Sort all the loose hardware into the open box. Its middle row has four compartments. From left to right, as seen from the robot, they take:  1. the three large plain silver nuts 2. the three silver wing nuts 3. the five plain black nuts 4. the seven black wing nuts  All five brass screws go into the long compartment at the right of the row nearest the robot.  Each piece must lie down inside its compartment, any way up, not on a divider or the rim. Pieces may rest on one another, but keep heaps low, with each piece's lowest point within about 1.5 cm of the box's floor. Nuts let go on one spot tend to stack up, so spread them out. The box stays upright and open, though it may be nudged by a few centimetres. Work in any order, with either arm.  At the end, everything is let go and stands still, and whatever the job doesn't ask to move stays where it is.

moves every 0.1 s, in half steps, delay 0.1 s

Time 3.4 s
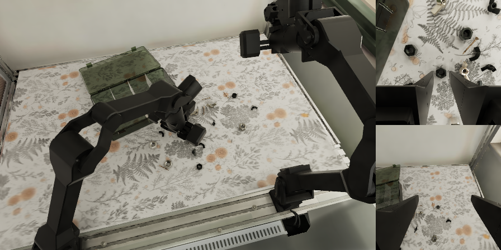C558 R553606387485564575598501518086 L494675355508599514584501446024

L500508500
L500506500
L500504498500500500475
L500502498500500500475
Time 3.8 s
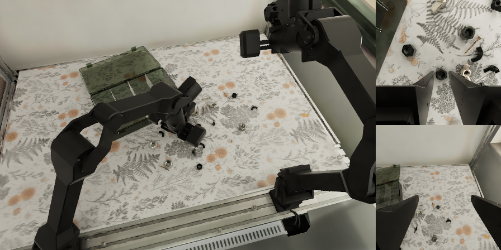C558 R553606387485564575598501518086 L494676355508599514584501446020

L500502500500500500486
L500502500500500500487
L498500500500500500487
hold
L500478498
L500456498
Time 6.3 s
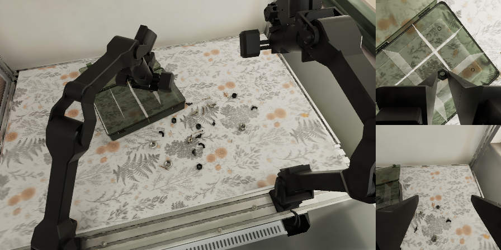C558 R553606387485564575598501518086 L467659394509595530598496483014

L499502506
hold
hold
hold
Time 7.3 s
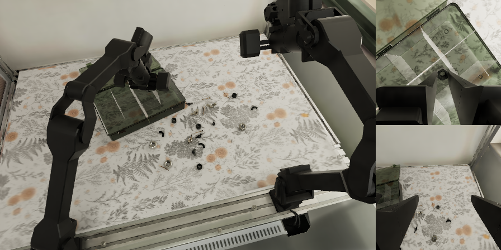C558 R553606387485564575598501518086 L465663396510595530599495485014

L500530500
L500520502
L500512500
L498506500
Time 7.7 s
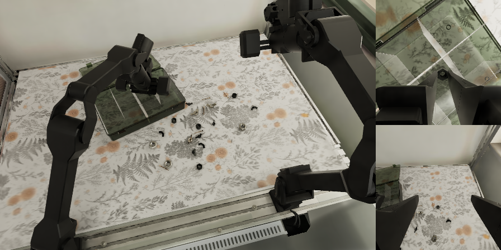C558 R553606387485564575598501518086 L465668396510595531599495485014

L500504500502500500514
L500502500502500500510
L500502500500500500509
hold
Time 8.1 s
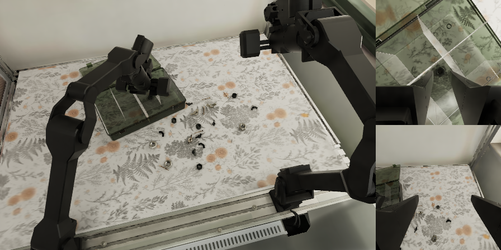C558 R553606387485564575598501518086 L465669396510594531599495485024

hold
hold
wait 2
L498486498
L497468495
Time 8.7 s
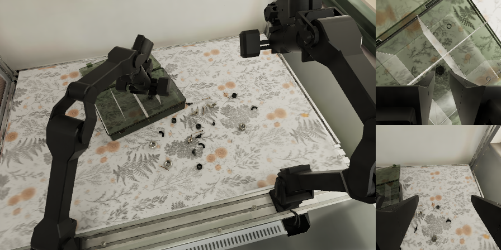C558 R553606387485564575598501518086 L465668396510595531599495485021

L495452487
L493444478
L516442454500510502500
L538442437497522503500
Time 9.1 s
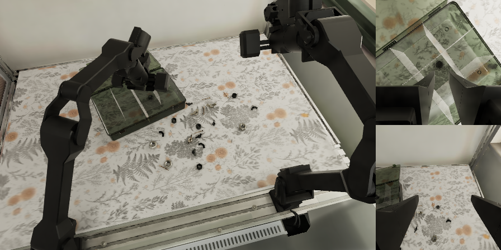C558 R553606387485564575598501518086 L465659392510595531599495484021

L530466455497516503500
L512488484
hold
hold
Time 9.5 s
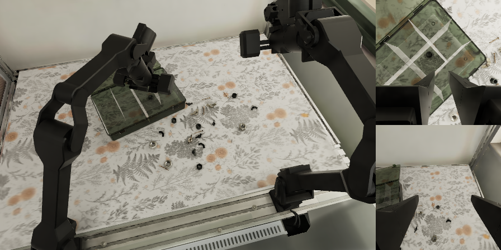C558 R553606387485564575598501518086 L469653386511595529597496476021

hold
L519502488500506500500
L564516452498524502500
L617532403494544507500
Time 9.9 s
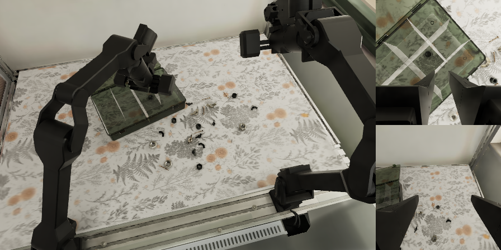C558 R553606387485564575598501518086 L472654384512595528596496473021

L651544353494562511500
L652552316492572510500
L629554299492572510500
L595548308496566511500
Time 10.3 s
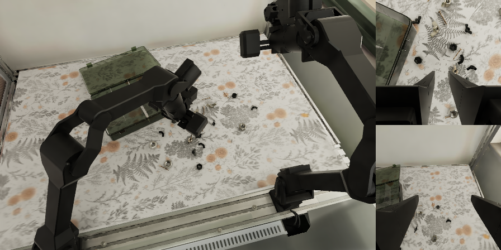C558 R553606387485564575598501518086 L499662353515597517576499435021

L559538341496554509500
L530524400497534505500
L509510459499514504500
L502502492
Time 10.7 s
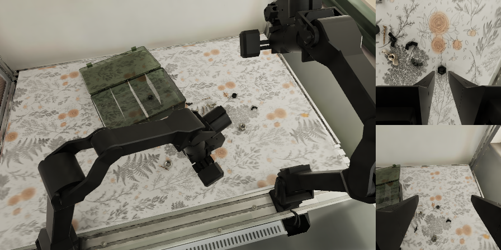C558 R553606387485564575598501518086 L510669326515599509551500414021

hold
hold
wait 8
L500512500
L500522500
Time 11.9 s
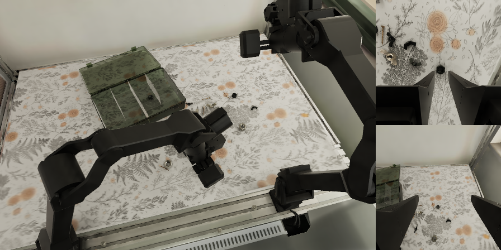C558 R553606387485564575598501518086 L510669326514599509551501414021

L498528500
L498528500
L498522500
L500514500
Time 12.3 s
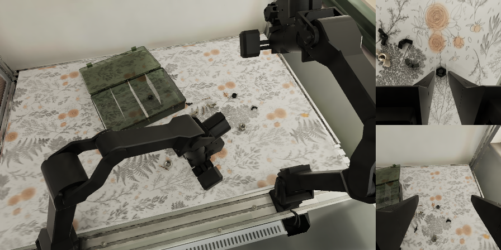C558 R553606387485564575598501518086 L510674326514599509551501414021

L502510500
L500510502
L500506502
L500506500
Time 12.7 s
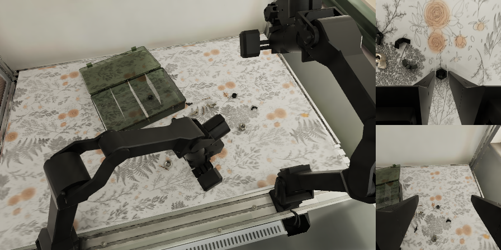C558 R553606387485564575598501518086 L510676326514599509551501414021

L500502500498500500478
L500502500498500500478
L500500500500500500486
L500500500500500500487
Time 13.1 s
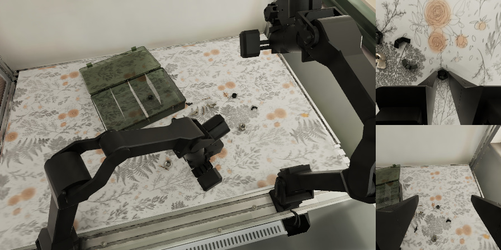C558 R553606387485564575598501518086 L510676326514599509551501414014

L500500500500500500487
L500480500
L500456500
L485448521
L468450542504500501490
L460454555
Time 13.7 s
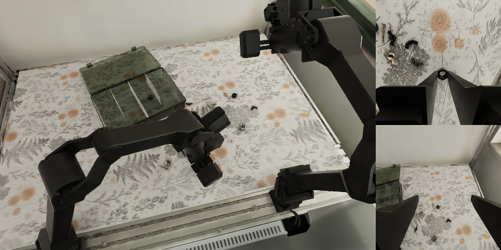C558 R553606387485564575598501518086 L507667330514599509551501414014

L460454553505500503490
L477472532
L492490510
hold
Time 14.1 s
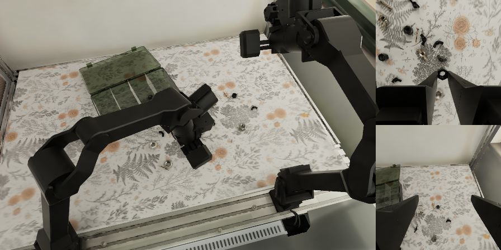C558 R553606387485564575598501518086 L502661337513598512551504414014

hold
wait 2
L498498510
L490494537502498498490
L477490577504498499490
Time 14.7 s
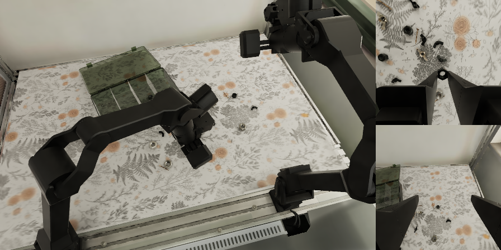C558 R553606387485564575598501518086 L502661338513598512551504414014

L460488610506500501490
L440488634509498504490
L420490644511498504490
L401492644511498504490
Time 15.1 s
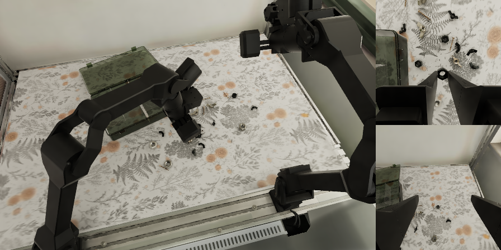C558 R553606387485564575598501518086 L493660360513598517552508415014

L389494636509498506490
L386494619509498506490
L393496596509498506490
L414500567505500505490
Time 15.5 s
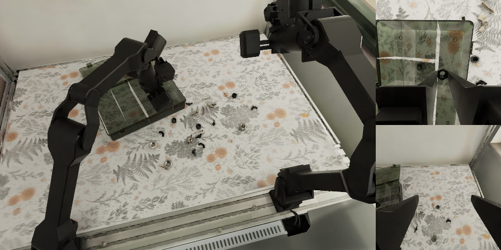C558 R553606387485564575598501518086 L472659386509597523553514417014

L444500539
L479500514
L497500503
hold
